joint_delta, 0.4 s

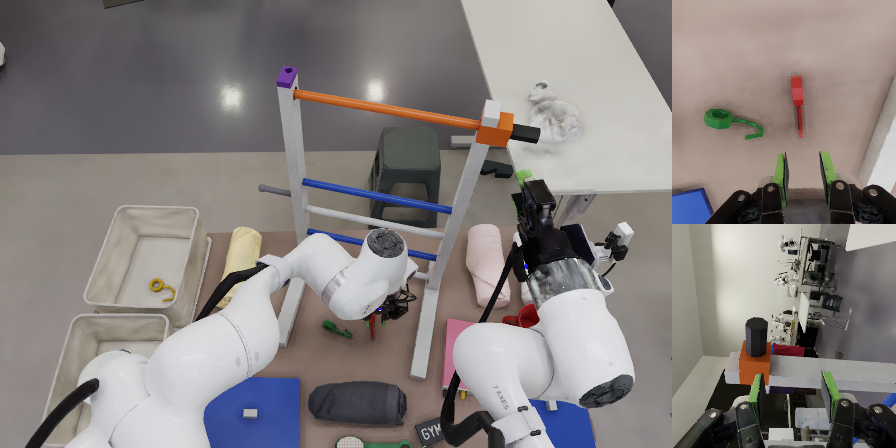R joints -7 -43 22 -141 45 187 51, 508 -316 564, 100 6 -7, -6 -17 -98, 55. L joints -35 29 -16 -85 8 113 -50, 471 -104 102, -1 0 -100, -2 -100 0, 32. Camera 3 -10 1233, 55 0 -84, -1 -100 0

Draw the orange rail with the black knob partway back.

R474500516523524506537501 L500500500500500500500499
